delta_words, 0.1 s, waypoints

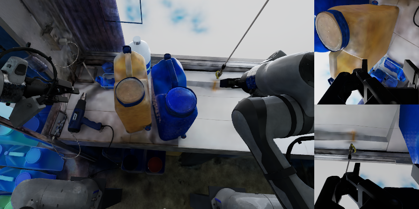R 302 548 349, 2 88 47, -100 1 2, 87. L -319 561 307, 48 82 31, -80 55 -23, 65. Camera 1034, 1 90 44, 100 -1 0

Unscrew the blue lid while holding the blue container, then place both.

R left 64 up 7 away 27 tipnear 4 ccw 2 tipleft 3 close 12 L right 63 up 19 tipnear 4 cw 1 tipright 8 close 4
